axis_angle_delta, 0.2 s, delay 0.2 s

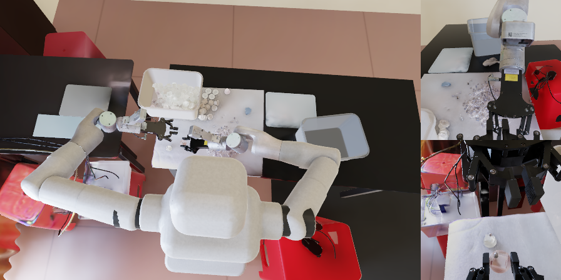R 315 122 114, 12 85 -51, 99 -13 2, 27. L 336 159 202, 2 -96 -27, -100 -1 -1, 12. Camera -20 12 1219, 30 0 -95, 5 -100 2

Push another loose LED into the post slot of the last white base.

right position: -1.5 2.1 -3.5; rotation: -0.31 0.14 -0.94 8.8; gripper: 1.2
left position: 4.9 -3.5 1.8; rotation: 0.98 -0.02 0.21 11.3; gripper: 1.2
